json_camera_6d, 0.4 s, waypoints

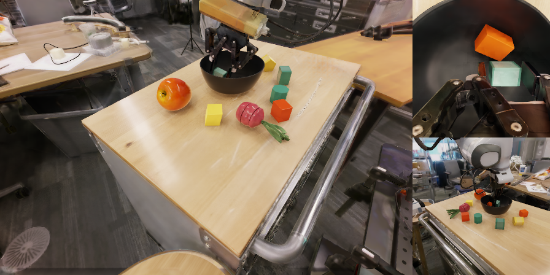R 42 -182 553, -25 69 68, -85 -49 18, 46. Camera 299, -3 -71 -70
{"arm": {"position": [0.042, -0.182, 0.553], "rotation": [-0.463, 0.534, -0.708, -0.851, -0.492, 0.185], "gripper": 0.046}}

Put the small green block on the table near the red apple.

{"arm": {"position": [0.041, -0.185, 0.558], "rotation": [-0.472, 0.545, -0.693, -0.848, -0.497, 0.186], "gripper": 0.046}}
